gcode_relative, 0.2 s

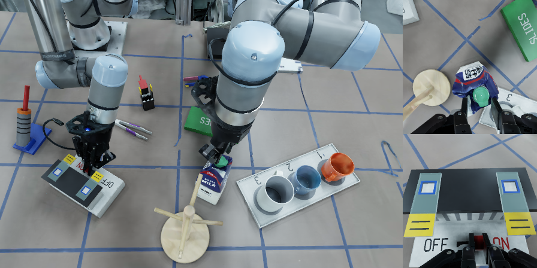R 584 -258 56, 49 -30 -82, -52 -85 0, 15. L 618 93 238, 1 0 -100, -69 72 0, 35. Camera 881 -1 772, -51 8 -86, 2 100 8

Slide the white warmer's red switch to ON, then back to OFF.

T1 G91 G1 X2.6 Y5.7 Z-0.1 A0.0 B0.0 C0.0 S0.0
T2 G91 G1 X0.0 Y0.0 Z0.0 A0.0 B0.0 C0.0 S35.3
